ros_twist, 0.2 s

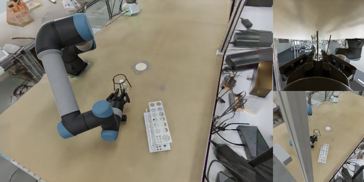R 498 -139 81, -34 93 -12, -94 -34 -2, 25. Camera 883 -585 736, -34 55 -76, 90 42 -11

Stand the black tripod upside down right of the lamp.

twist: {linear: {x: -0.001, y: 0.002, z: 0.000}, angular: {x: -0.02, y: 0.00, z: -0.01}}
gripper: {position: 0.000}
